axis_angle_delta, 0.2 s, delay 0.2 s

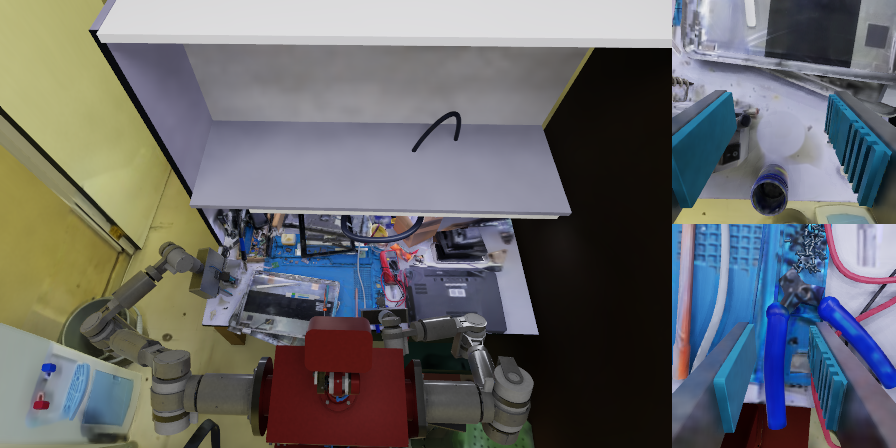R 317 -130 47, 38 2 -93, 8 -100 1, 30. L 379 392 96, 2 -34 -94, -100 0 -2, 49. Camera -91 -9 1328, 51 3 -86, 3 -100 -1

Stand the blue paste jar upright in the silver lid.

right position: 0.0 0.0 0.0; rotation: 0.57 -0.34 -0.74 0.1; gripper: 3.0
left position: 0.1 1.7 -0.8; rotation: 0.98 0.21 -0.02 2.4; gripper: 4.9
